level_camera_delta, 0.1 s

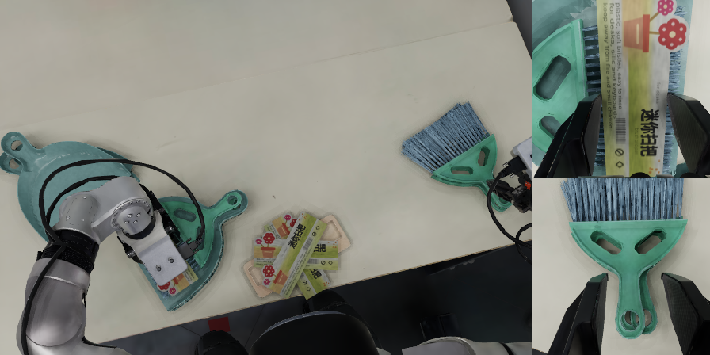R 376 861 243, -33 80 51, 85 1 53, 40. L -164 877 127, 12 96 -25, -83 -4 -56, 47. Camera 937, 0 96 27, 100 0 0

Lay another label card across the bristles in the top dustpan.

R500500500500500500501 L497504497499499501494
